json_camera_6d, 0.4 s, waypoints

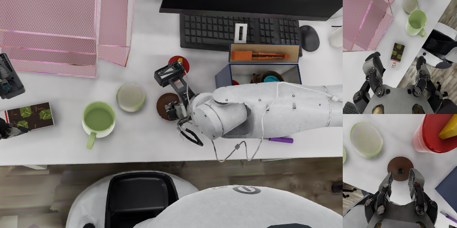R 8 -27 860, -41 -12 90, 82 -48 31, 43. L -319 -9 617, 28 -11 95, 52 85 -6, 88. Camera 851, 24 -21 -95
{"right": {"position": [0.008, -0.027, 0.860], "rotation": [-0.395, -0.870, -0.296, 0.821, -0.478, 0.312], "gripper": 0.043}, "left": {"position": [-0.319, -0.009, 0.617], "rotation": [0.807, -0.513, -0.293, 0.520, 0.852, -0.057], "gripper": 0.088}}

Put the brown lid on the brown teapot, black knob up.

{"right": {"position": [0.003, -0.025, 0.872], "rotation": [-0.396, -0.869, -0.296, 0.819, -0.480, 0.313], "gripper": 0.043}, "left": {"position": [-0.319, -0.009, 0.616], "rotation": [0.807, -0.513, -0.294, 0.521, 0.852, -0.057], "gripper": 0.088}}
